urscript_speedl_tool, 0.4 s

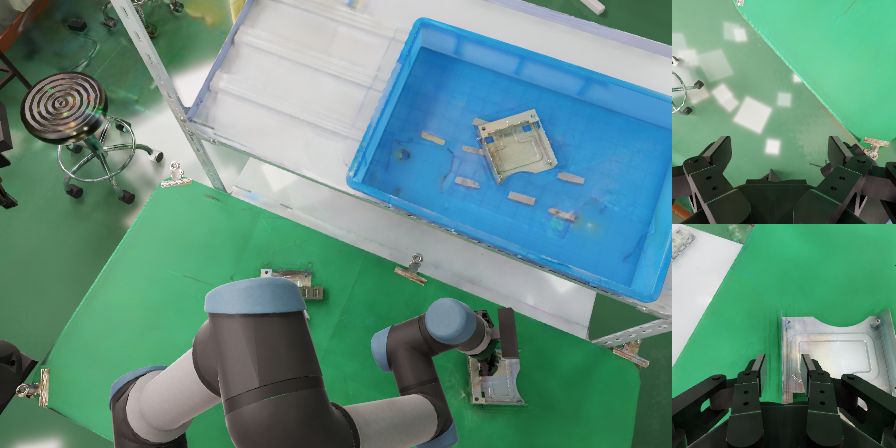R 335 1099 200, 51 86 -1, -3 0 -100, 31. L -596 811 444, 0 100 -1, 39 -1 -92, 85. Camera 1135, 0 91 41, 100 0 0

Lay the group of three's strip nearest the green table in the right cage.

speedl(in_tool([0.048, -0.008, -0.068, 0.03, 0.03, 0.00]), a=5) # right
rq_move(160) # right
speedl(in_tool([0.000, 0.000, 0.000, 0.00, 0.00, 0.00]), a=5) # left
rq_move(0) # left
